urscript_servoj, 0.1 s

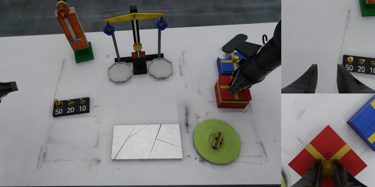R joints 4 98 -58 9 45 -44, 335 -254 77, 17 12 -98, 64 -77 1, 13. L joints 17 59 -39 -10 36 8, 268 354 203, 60 12 -79, 20 -98 1, 25. Camera 17 -2 569, 52 5 -85, -2 -100 -7
servoj([0.0664, 1.7028, -1.0184, 0.1638, 0.7830, -0.7741]) # right
rq_move(220) # right
servoj([0.2917, 1.0265, -0.6733, -0.1705, 0.6286, 0.1365]) # left
rq_move(189) # left

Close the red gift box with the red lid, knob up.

servoj([0.0658, 1.7191, -1.0193, 0.1656, 0.7827, -0.7758]) # right
rq_move(255) # right
rq_move(188) # left
